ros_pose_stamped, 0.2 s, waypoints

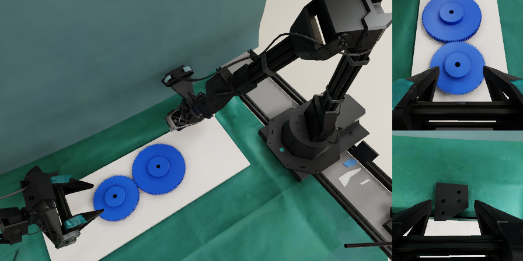R 259 -213 29, 52 3 -85, 6 -100 0, 56. L 122 102 111, 0 -79 -61, -100 0 0, 56. Camera -116 -33 699, 40 -24 -88, -52 -86 0
right_pose: {position: {x: 0.2586, y: -0.2135, z: 0.0289}, orientation: {x: -0.963, y: -0.029, z: -0.269, w: 0.009}}
right_gripper: {position: 0.0558}
left_pose: {position: {x: 0.1221, y: 0.1023, z: 0.1111}, orientation: {x: 0.635, y: -0.633, z: 0.313, w: 0.313}}
left_gripper: {position: 0.0564}

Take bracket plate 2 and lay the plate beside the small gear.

right_pose: {position: {x: 0.2586, y: -0.2135, z: 0.0235}, orientation: {x: -0.963, y: -0.030, z: -0.269, w: 0.009}}
right_gripper: {position: 0.0560}
left_pose: {position: {x: 0.1221, y: 0.1022, z: 0.1111}, orientation: {x: 0.634, y: -0.633, z: 0.313, w: 0.314}}
